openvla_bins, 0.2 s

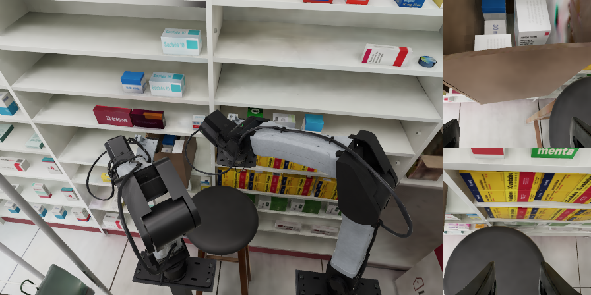R 48 26 841, 8 12 99, 99 7 -9, 33. L -208 67 904, 14 -2 99, 99 9 -14, 82. Camera 886, 0 -68 -73

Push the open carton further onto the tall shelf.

141 131 122 127 128 128 89 129 132 135 131 129 128 213
